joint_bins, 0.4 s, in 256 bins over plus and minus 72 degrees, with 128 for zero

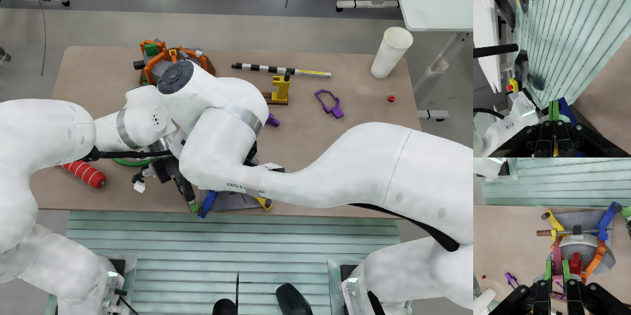R joints 15 -9 49 -112 -2 91 -118, 217 -5 233, -1 -30 -96, -4 95 -29, 12. L joints -22 -8 -10 -151 -45 106 -120, 173 110 51, -66 -38 -64, 56 32 -77, 0. Camera -150 0 1036, 44 0 -90, 2 -100 1

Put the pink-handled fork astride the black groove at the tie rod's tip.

136 110 130 102 133 177 131 0 128 128 128 128 128 128 128 1
